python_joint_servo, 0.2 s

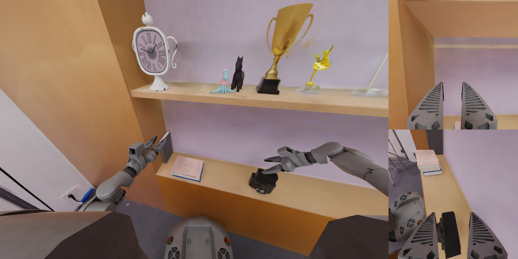R joints -63 -64 -12 -66 14 0 63, 388 -453 232, 41 43 -81, 83 -54 13, 97. L joints 104 20 -10 -124 -22 2 -12, 418 247 442, 97 -25 -3, -25 -97 0, 54. Base. Camera -105 24 859, 83 2 -55, 2 -100 -1
right.servo_j([-1.107, -1.110, -0.214, -1.157, 0.246, -0.006, 1.093])
right.gripper.move(0.097)
left.servo_j([1.817, 0.345, -0.177, -2.160, -0.382, 0.042, -0.205])
left.gripper.move(0.054)
base.move(0.000, 0.000, 0.000)

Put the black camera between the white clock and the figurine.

right.servo_j([-1.091, -1.089, -0.229, -1.109, 0.245, 0.037, 1.088])
right.gripper.move(0.099)
left.gripper.move(0.056)
